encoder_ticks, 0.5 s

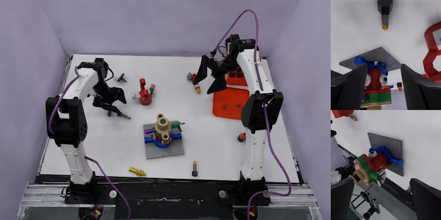R joints 5 129 130 -83 -40 13, 410 -148 196, 4 66 -75, -6 -75 -66, 81. L joints -4 113 92 -69 12 -75, 359 210 108, 0 -19 -98, 94 -34 6, 49. Camera -166 15 965, 51 0 -86, 0 -100 0
2108,3519,3525,1105,1589,2200,81,1998,3335,3099,1268,2180,1198,49

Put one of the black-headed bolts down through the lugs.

2108,3519,3525,1105,1589,2200,82,1993,3387,3120,1307,2035,1204,49
